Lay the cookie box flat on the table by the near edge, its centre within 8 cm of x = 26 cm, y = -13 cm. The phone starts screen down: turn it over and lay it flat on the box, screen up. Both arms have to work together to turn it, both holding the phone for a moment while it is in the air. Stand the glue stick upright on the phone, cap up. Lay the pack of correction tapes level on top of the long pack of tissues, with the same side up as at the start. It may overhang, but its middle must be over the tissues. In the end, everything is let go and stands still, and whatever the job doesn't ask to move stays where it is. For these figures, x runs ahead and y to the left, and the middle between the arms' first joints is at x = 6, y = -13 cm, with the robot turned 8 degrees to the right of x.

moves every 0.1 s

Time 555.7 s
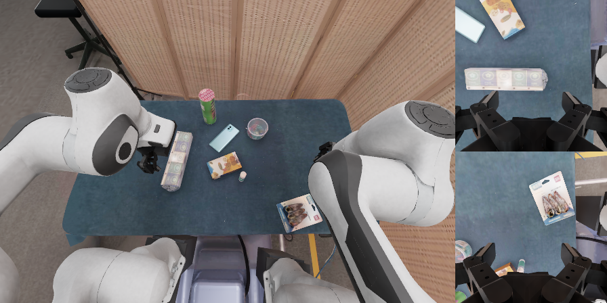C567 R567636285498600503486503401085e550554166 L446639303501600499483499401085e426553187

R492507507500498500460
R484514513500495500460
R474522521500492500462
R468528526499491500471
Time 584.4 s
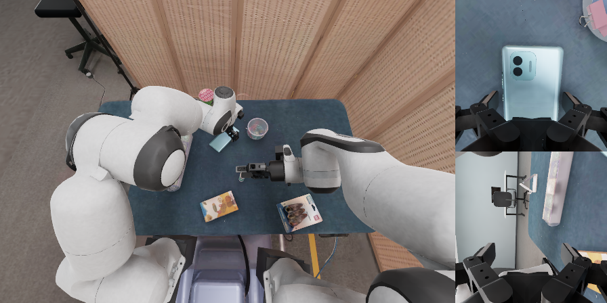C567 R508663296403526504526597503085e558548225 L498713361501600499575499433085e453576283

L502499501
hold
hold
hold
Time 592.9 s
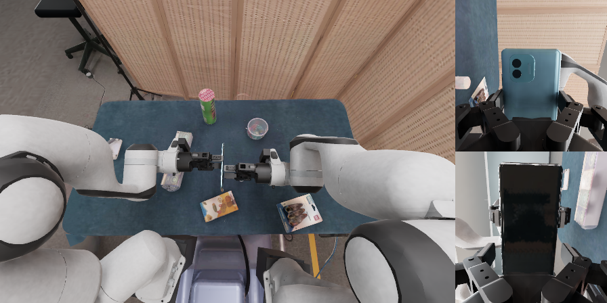C567 R494658295400499504499600500085e558552237 L496658305600500497500400501071e423551253

R491500496
R493500498
R495500499
R495500500
R495500500
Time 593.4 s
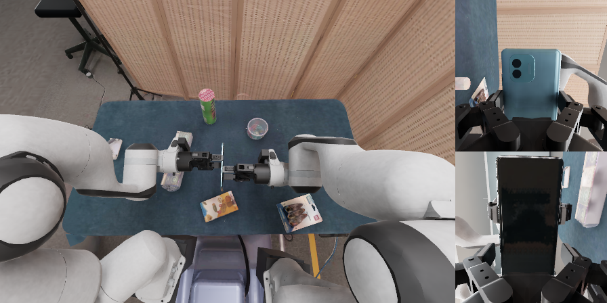C567 R493658294400499503499600499085e558552237 L496658305600500497500400501071e423551253

R496500500
R497501501
R499501501
hold
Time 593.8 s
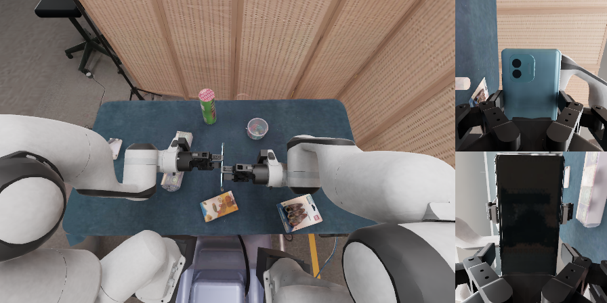C567 R492658294400499503499600498085e557552236 L496658305600500497500400501071e423551253

hold
hold
hold
hold
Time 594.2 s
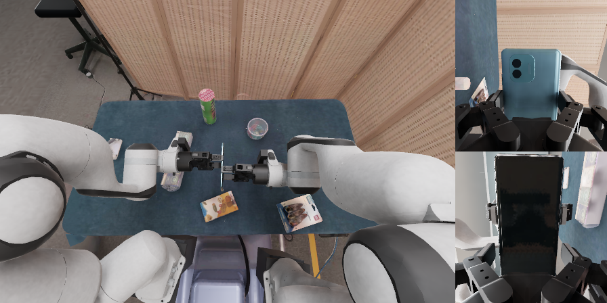C567 R492658294400500504500600498085e557552236 L496658305600500497500400501071e423551253

R500500500500499500460
R500500500500499500460
R500500500500499500460
R500500500500499500460
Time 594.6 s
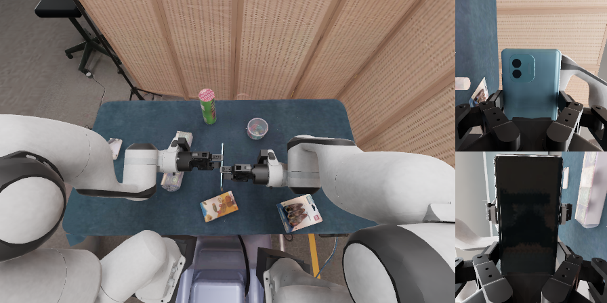C567 R492658294400500504500600498072e557552236 L496658305600500497500400501071e423551253

R500500500500499500460
R500500500500499500460
R500500500500499500460
hold
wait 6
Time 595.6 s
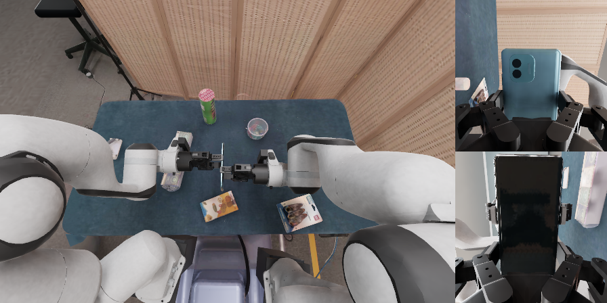C567 R492658295400500504500600498072e557552236 L496657305600499497500400501071e423551253

hold
L500501499500500500514
L500501499500500500513
L500501499500500500513
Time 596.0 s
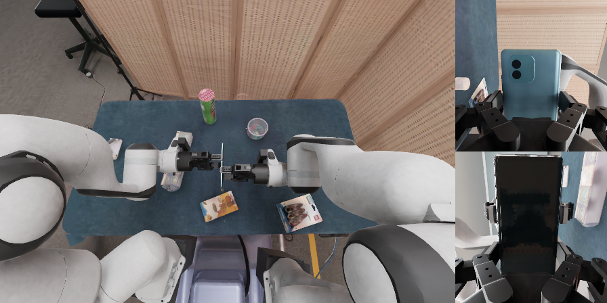C567 R492658294400500502500600498072e557552236 L496657305600499497499400501081e423551253

L500501499500500500507
hold
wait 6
L485501500500500503500
L471500501500500505500
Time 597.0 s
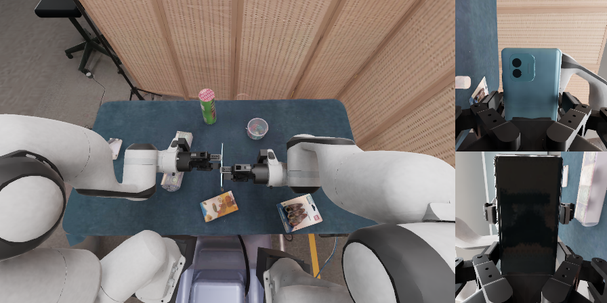C567 R492658294400500502500600498072e557552236 L495658305600500497500400501084e423552253

R510504498502499500490 L459500503501500512500
R521509495503498499490 L454497505501499519500
R521514491509492495490 L454494505500499525500
R518516489513488492490 L455493503500499530500
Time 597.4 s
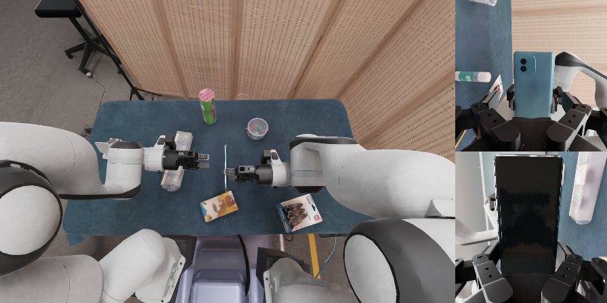C567 R496661293400503499503600501072e558553237 L482659306599514496514401500084e426549246

R509516488517484491490 L456493502500499532500
R503517489518482489490 L456494500500499533500
R499518489519481488490 L455495499500498533500
R497520488520481487490 L454496499500498532500
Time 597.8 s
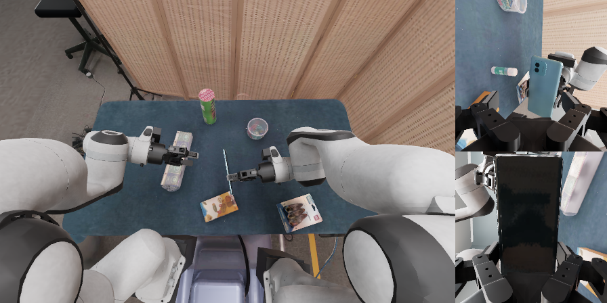C567 R499665290402515485512598518072e558553238 L469658307590542495542409498084e438546231

R494520488520480487490 L454496500500497531500
R494520487520480487490 L454496501500497531500
R494518487520480487490 L454495502501497530500
R495517487520480487490 L454494504501497530500
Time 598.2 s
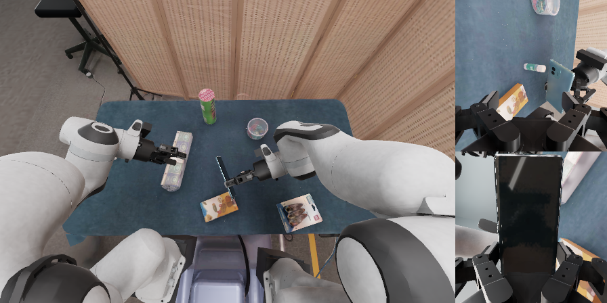C567 R498671288408528473518592535072e556553238 L457658307577564495564423497084e446546222

R496516487520480487490 L454494504501496530500
R497515487521481487490 L454494505501496530500
R497514488521481487490 L455494505501496530500
R498513487521481487490 L455494505501497530500
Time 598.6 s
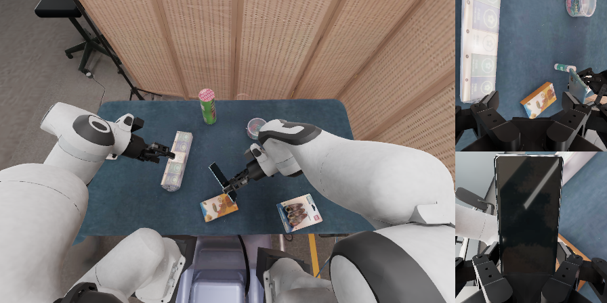C567 R496677285420547462520580556072e553552236 L442657308553585497585447496084e454548215

R499512487521480486490 L455494504501497530500
R499512487521480487490 L455494504501497530500
R499512486521481487490 L455493504501496530500
R500513485521481487490 L455493505502496530500
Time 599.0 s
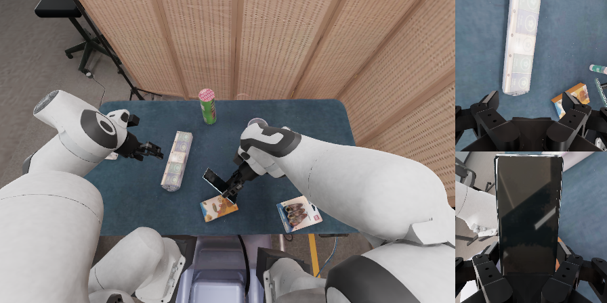C567 R495682283435563458518566573072e550551232 L428657309527596497596473495084e461551212

R502514484522481487490 L457493505502496529500
R503514484522480487490 L459493504502496527500
R503513484521480487490 L471495501501496519500
R503512485521480487490 L483497500501496512500
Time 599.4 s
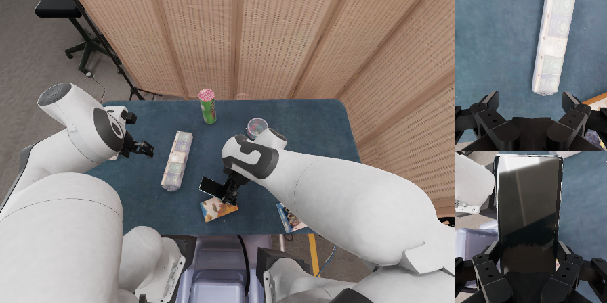C567 R494687280451578460511550586072e547550228 L418655311505600498600494494084e466553211

R503512486521480487490 L491498499501496507500
R504512487522480488490 L494499499501496505500
R504513487521481488490 L495500499501496505500
R505513488521481488490 L495500499501496504500
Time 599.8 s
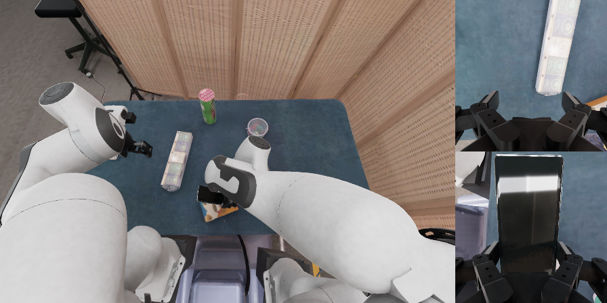C567 R494693277468589468498533594072e544549225 L417655311503600499600497495084e467554211

R505513489521481487490 L496500498501497504500
R505512490521481487490 L498500498501498502500
R504511491521482487490 L499499498
R504511492521482487490
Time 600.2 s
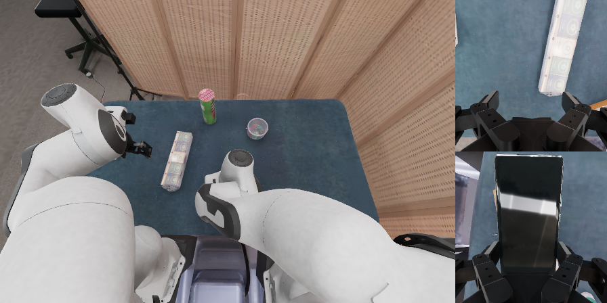C567 R494698275486597481482517597072e542549223 L416655311500600499600500498084e469555210

R503512494521482488490
R502512494520483489490
R500509495515488493490 L502501501
R499509495509493497490 L502501501
